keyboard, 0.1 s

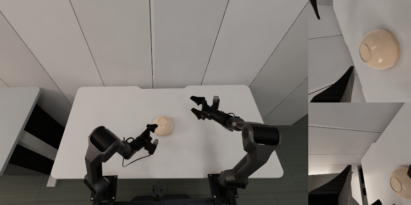R 206 775 492, -67 23 71, 19 97 -14, 99. L -23 899 375, 56 51 65, -33 86 -39, 99. Camera 996, -2 84 55, 100 2 0

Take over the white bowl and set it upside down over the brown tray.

-
